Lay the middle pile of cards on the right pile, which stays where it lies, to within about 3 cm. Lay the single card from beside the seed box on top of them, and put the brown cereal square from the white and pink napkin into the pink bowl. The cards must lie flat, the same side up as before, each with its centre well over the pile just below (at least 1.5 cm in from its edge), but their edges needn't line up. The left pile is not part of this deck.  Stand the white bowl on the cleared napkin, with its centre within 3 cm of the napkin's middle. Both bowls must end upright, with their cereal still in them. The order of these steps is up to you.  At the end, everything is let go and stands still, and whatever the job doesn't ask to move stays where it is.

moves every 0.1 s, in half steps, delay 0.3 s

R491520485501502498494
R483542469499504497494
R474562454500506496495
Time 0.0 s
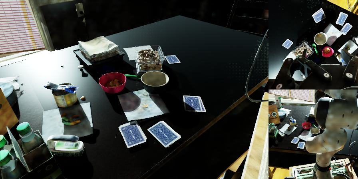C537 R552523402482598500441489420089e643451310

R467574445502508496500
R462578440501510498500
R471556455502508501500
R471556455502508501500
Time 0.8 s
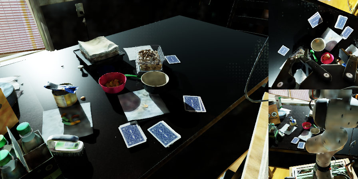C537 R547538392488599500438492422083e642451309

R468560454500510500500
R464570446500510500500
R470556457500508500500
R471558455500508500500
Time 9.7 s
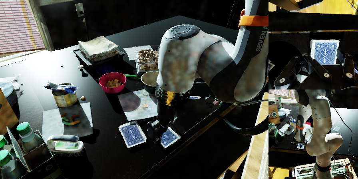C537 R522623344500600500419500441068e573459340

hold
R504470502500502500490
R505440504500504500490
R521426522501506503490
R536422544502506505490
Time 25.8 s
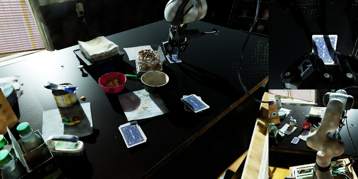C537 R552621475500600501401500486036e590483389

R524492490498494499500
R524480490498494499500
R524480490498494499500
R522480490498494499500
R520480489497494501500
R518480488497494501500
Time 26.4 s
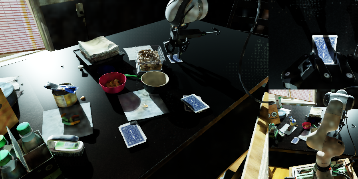C537 R553621475500600501401500487036e590483389

R516480487
R509482484
R501484483
R495488487
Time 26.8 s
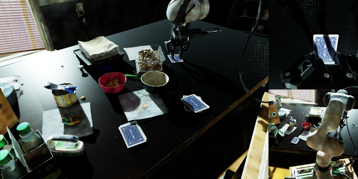C537 R555621476500600501401501485036e591482389

R495494491
R497498497
hold
R501504503
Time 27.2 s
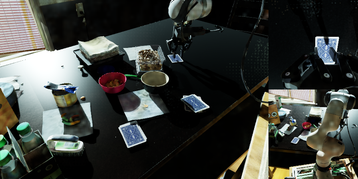C537 R556619474500600500401500484036e593480388

R500504504
R500504504
R498504506
R498504506
R498504506
R498504506
R498504506
R490508513500502500540
R483510519500504500540
R480512522500504500539
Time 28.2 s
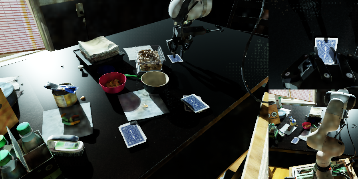C537 R556618474500600499401500484036e593480388

R481518518500504500529
R483524514501504498520
R486526512501504498510
R487526510
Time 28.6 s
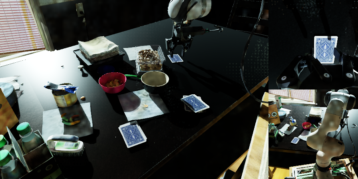C537 R555619475500600500401500484063e592481388

R491526511
R493522512
R492516514
R492510514
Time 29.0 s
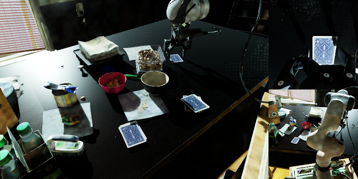C537 R554621475500600499401500484078e592483389

R492506514
R493506512
R493506512
R495506511
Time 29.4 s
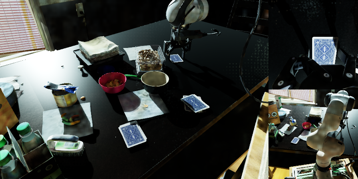C537 R554623475500600499401500485078e591484390

R498506510
R499504506
R500502504
hold
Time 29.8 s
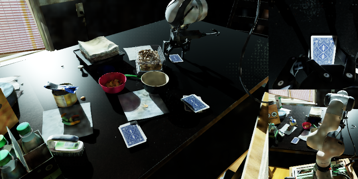C537 R553623476500600499401500486078e591485390

hold
hold
hold
hold
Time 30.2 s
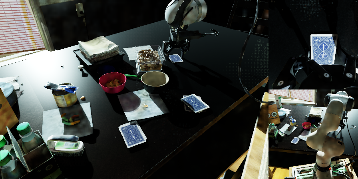C537 R553624477500600500401500486078e590485391

R501500498500500500467
R501500498500500500467
R503500497498500499469
R507506494498500499480
R509508493498500499483
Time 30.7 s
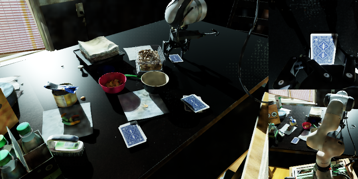C537 R553623477500600501401500486070e590485391

R509508493498500499483
R509508493498500499483
R509508493
R509508493
R509508493
R509508493
R509508493
R509508493
R509508493
R509508493
R509508493
R509508493
R509508493
R509508493
R509508493
R509508493
R509508493
R509508493
R509508493
R509478493
R509448493498502499490
R510402476498506499490
R507360457496510500490
R506362424496510500490
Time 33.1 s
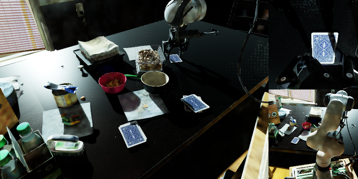C537 R552623478500600501401500486062e590484390

R507380397494510499490
R508408375494510499490
R508438388494506499490
R509458387494506499490
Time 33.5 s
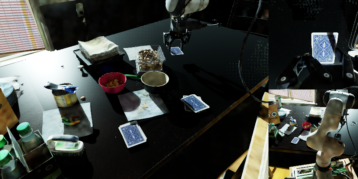C537 R553610477500600502401500490062e592477385

R511470387496506500490
R510476380497508501490
R508476399501506503490
R506474398501506503490
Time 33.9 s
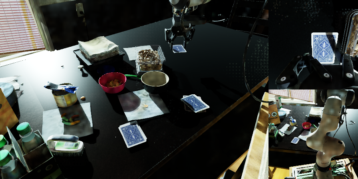C537 R553603464501600500400501493062e593467376

R508472395501506503490
R507472388501508503490
R506474405503506503490
R506474400503506503490
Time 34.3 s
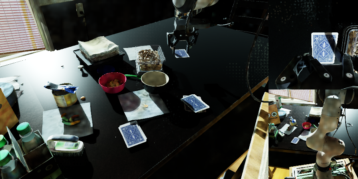C537 R554603451501600499400501497062e594462370

R506474398504506502490
R508474390502508501490
R507474407502506501490
R508474405503506503490
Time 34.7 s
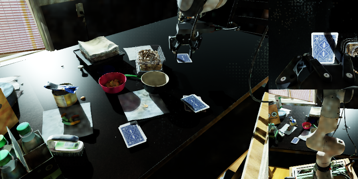C537 R554603440501600499400501500062e596458364

R508474404503506503490
R509476393503506503490
R507476407
R506474405504504502490
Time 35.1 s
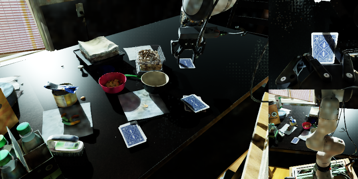C537 R554603426501600499400501504062e597454357

R507474403504506502490
R507476397504508502490
R507476412504506502490
R507482412504506502490
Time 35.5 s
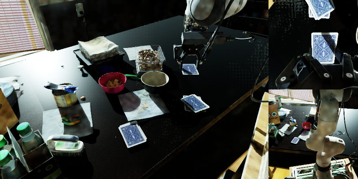C537 R555602413501600498400501507062e599451351

R508488410504506502490
R509496402504506502490
R509494417504504502490
R509514428504504502490
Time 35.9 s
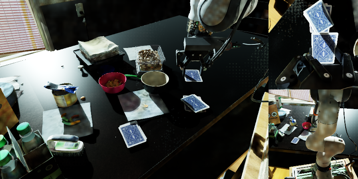C537 R555602401501600498401501511062e602448344

R507530442506506502490
R507544449504506502490
R505550452501506503490
R501550468
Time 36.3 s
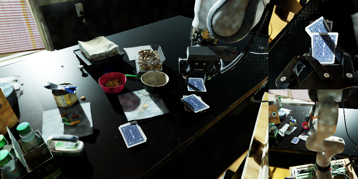C537 R555605389501600499401501514062e602448341

R499546482
R498538495500504500490
R498532499
R494526504
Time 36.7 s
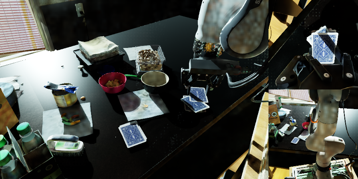C537 R556611383501600500401501516062e599449344

R491522507
R492520509
R492520509
R492518508
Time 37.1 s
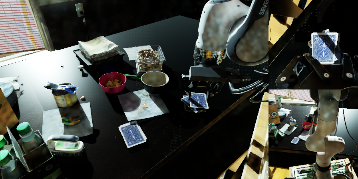C537 R557617381501600499402501518062e595452350

R492512508
R492506508
R492500508
R493498510
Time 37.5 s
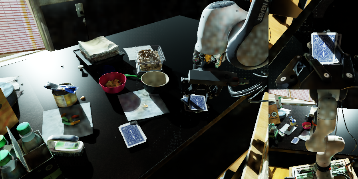C537 R557620381501600499402501518062e592454353

R494496508
R495498507
R496498505
hold
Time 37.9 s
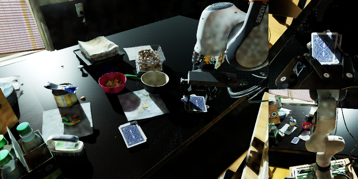C537 R557620381501600499402501518062e591454354

hold
hold
hold
hold
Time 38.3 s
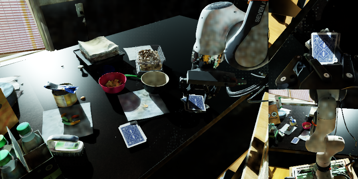C537 R556620382500600500402500518062e591454354

R501500498500502500514
R501500498500502500510
R501500498500502500510
hold
hold
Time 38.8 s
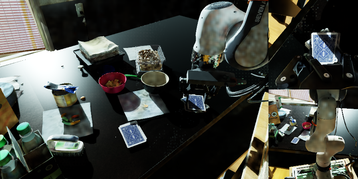C537 R556620382500600500402500518066e591454354

hold
hold
hold
hold
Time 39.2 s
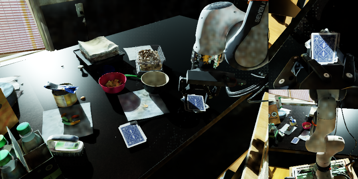C537 R556620382500600500402500518072e591454353

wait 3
R503472499
R503446499
R500402500500504500500
R506362501501506498500
R481350498503508499500
R456354492503508499500
R435396485503506499500
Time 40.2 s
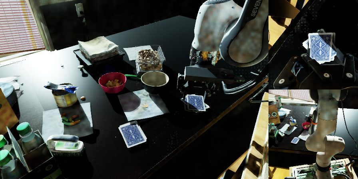C537 R554615382500600499402500521072e595452349

R420436483501506498500
R409470483498508499500
R434490487494508498500
R428498491494508498500
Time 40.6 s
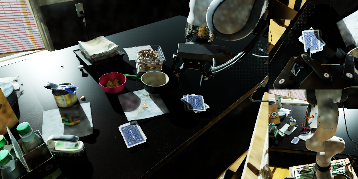C537 R546597383499600501403499525072e605446333

R421504492495508496500
R405504492495508496500
R425504492495506496500
R423508493495506496500
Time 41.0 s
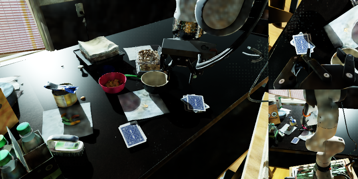C537 R535594381498600502404498529072e603446332

R417510495496506494500
R406510495496506494500
R425510496496504494500
R436534497495506496500
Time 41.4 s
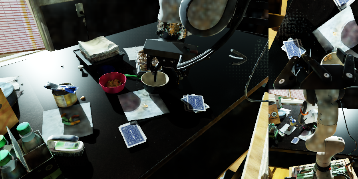C537 R524595380498600501406497533072e597448337

R451552499498506495500
R457564499498506495500
R459562500497506497500
R466556503
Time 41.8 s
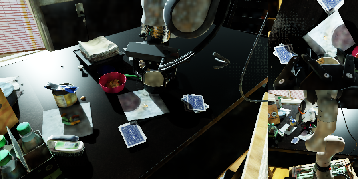C537 R514597379499600501407498536072e591451343

R475548507
R482538507
R484530506
R487524505
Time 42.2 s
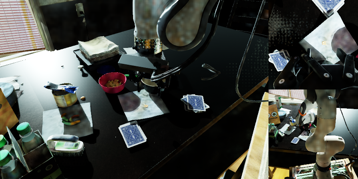C537 R510605378501600500408501538072e584455349

R487520505
R487520505
R487520505
R487516505
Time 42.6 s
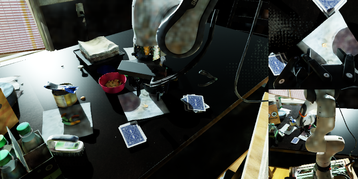C537 R510610378501600499408501539072e581458352

R487510505
R487504505
R487500505
R490500504
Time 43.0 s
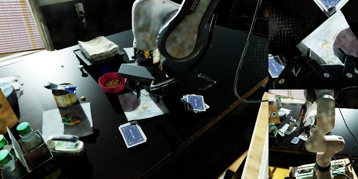C537 R510613378501600499408501539072e579459353

R492500503
R495502502
hold
hold
